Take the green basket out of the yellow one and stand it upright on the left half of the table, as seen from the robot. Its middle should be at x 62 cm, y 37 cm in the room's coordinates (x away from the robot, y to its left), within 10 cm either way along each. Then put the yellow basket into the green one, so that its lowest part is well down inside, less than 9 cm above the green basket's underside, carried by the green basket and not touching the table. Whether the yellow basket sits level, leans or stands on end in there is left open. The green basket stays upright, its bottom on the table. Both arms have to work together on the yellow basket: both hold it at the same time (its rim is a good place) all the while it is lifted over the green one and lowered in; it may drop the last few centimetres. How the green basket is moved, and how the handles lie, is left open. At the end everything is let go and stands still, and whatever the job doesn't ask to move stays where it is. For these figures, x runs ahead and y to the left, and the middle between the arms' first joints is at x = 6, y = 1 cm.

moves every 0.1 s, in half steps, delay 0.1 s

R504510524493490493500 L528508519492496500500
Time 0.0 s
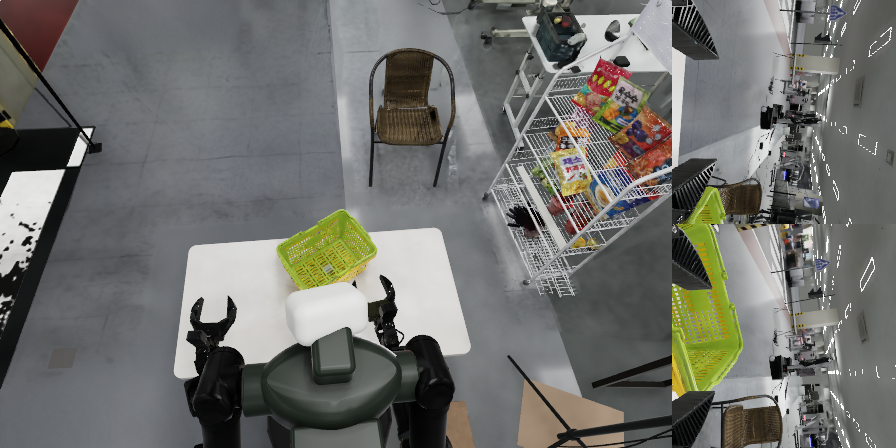C558 R524827406475507597597509524094e554793265 L391832391498502600600491502093e425793259

R511518545486482488500 L555514540484492499500
R522514575484474483500e605516582 L593516562477490498500e502500498
R523518589480466479500e623512613 L606520574471488497500e494506513
R525520599479462474500 L621516581469492500500
R525518601479464475500 L616510586471488499500
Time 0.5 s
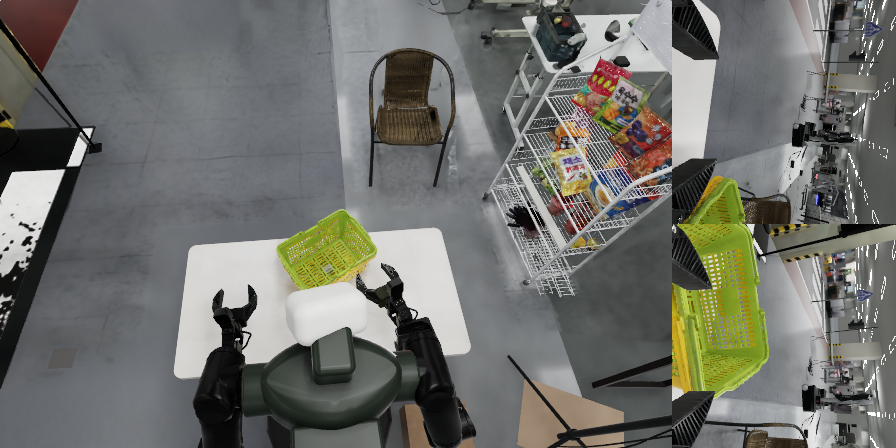C558 R527836419457528586590503544094e570795281 L408839404489524596599492514093e428794261

R528520603479466475500 L617506590473486497500e529534588
R526522603477464476500 L618502594475486497500e529532610
R525520601477464476500 L614498596475490499500
R528520603479466475500 L614500596475488497500
R522516583482474481500 L595494584481490497500e509506635
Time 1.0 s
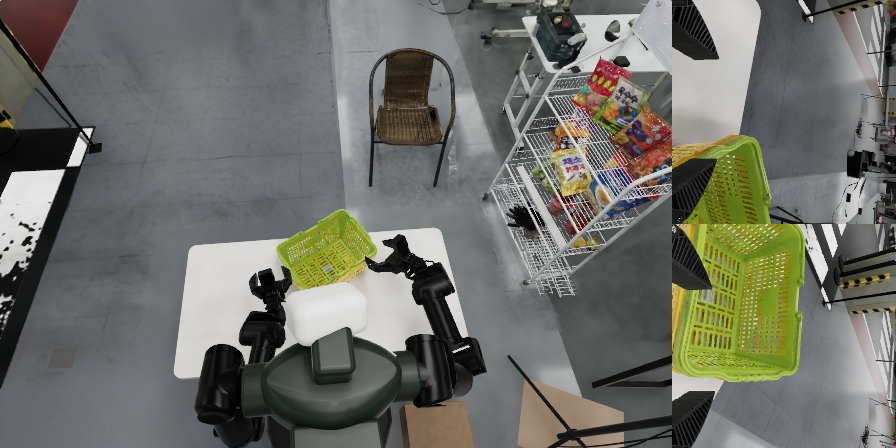C558 R533844441441555559570500571094e583789318 L436847422476551583596498528093e436800283

R517510568487482484500 L575490571487494498500e496496617
R509504537494490491500 L531488545494496501500
R499498516 L508486523
L497494507
hold
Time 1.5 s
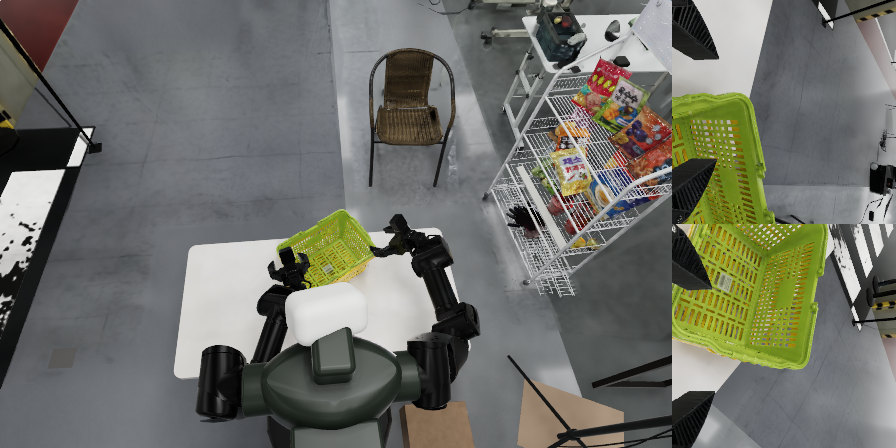C558 R536846452440565547562500579094e580781338 L448846432473558577594500533093e437801302

R496496501
R496498501
hold
hold
hold
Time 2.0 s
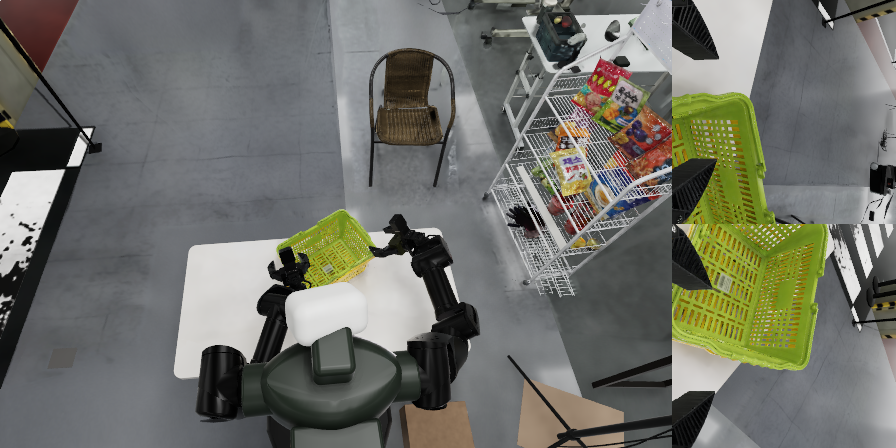C558 R535846452440564547562500579094e580781339 L448846432473558577594500533093e437801302

hold
R498516502500500500460 L494516499500500500460
R497534505500498500460 L488532500500498500460
R499550504498498500460 L485546499500498502460
R501554504498500500462 L489550498500498500462e466498513
R502546502498502500477 L498542498500500500478e461498518
